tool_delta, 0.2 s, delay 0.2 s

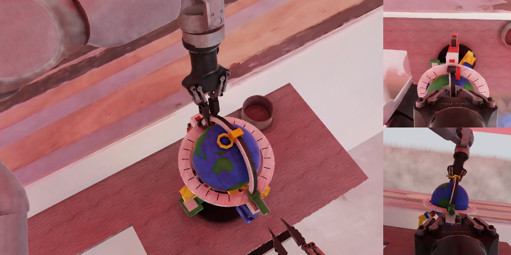R 162 759 180, -52 0 85, 85 -14 51, 27. L 38 728 390, 11 91 -41, 85 13 51, 12. Camera 882, 0 89 46, 100 0 0

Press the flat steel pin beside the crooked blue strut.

R500500499500500500501 L503500499500500499488
